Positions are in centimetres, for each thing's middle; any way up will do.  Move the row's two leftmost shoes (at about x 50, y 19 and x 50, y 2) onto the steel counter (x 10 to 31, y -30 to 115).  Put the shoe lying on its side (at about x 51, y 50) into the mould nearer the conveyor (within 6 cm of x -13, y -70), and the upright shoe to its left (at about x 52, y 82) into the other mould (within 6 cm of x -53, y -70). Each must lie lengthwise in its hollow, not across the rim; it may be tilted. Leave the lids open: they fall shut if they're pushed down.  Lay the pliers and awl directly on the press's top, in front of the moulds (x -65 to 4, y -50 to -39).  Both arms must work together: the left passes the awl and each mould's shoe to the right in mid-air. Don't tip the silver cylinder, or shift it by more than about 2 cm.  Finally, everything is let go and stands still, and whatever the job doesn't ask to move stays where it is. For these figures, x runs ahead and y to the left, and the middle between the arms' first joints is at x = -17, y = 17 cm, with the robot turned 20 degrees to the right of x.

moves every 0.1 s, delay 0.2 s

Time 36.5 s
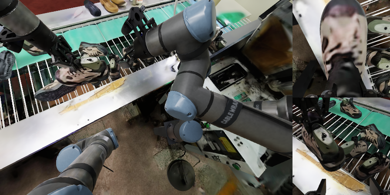C571 R478588328432570523534502594069 L430602325521598503485500599034

R470495496502480502500 L547497506500514500490
R480497498501487501500 L530498504500509500490
R488498499501492501500 L518499503500506500490
R493499500500496500500 L509499502500503500490
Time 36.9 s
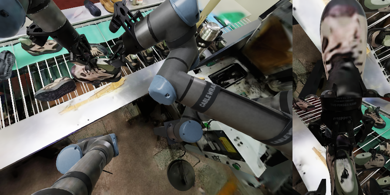C571 R468587327427568507511500599069 L446601327521598499502501600034

R497499501 L504500502
R498499501 L502500502
hold
hold
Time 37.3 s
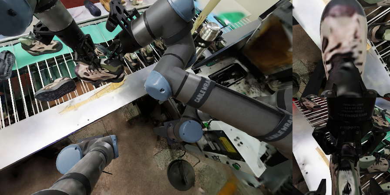C571 R465586326426567504506500600069 L450601327521598498505501600034

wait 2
R495507502
R491515503
R484527504
R479538504
R475540503
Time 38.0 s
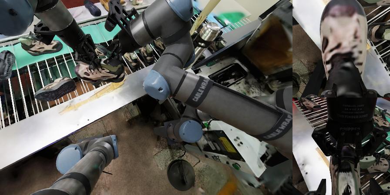C571 R464587327426567504505500600069 L450601328521598498506501600034

R474540503
R476535502
R479530501
R485521501500500500460
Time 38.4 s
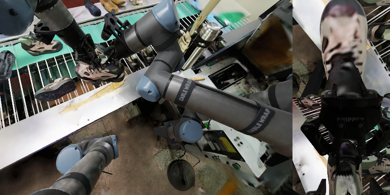C571 R459596328426567504505500600069 L450601328521598498506501600034

R490514500500500500460
R495508500500500500460
R497504499500500500460
R499503499500500500460
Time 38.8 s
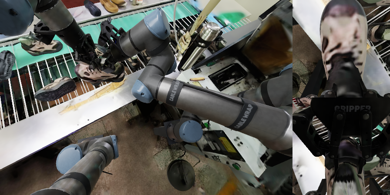C571 R455601328426567504505500600061 L450601328521598498506501600034

R499502498500500500460
R499502498500500500460
R499502498500500500460
R500502498
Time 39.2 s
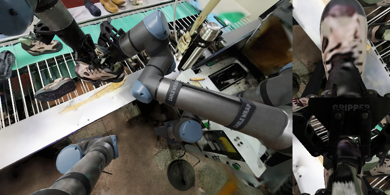C571 R454602329426567504506500600046 L450601328521598498506501600034

R500502498
R500502498 L501499500501500500532
R500502498 L501499500501500500532
R500502498 L501499500501500500532
R500502498 L501499500501500500532
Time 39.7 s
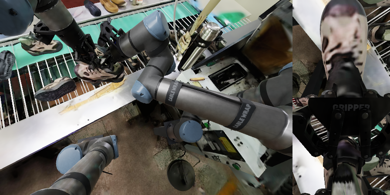C571 R454602329426567505506500600046 L450601328521598498506501600034

L498496500500500500525
L495493500500500500510
R505499501500504500490 L489482500
R511497502500509500490 L483472501
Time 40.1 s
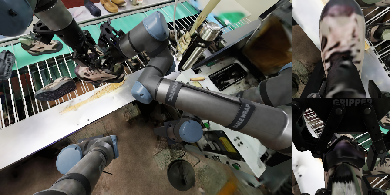C571 R454603328426567504506500600046 L450600328521598499506500600066

R527495505500521500490 L476468501499500500522
R541492507499531500490 L469467502499500500522
R555490510499542500490 L462476503499500500522
R566489512499550499490 L457485503499500500522
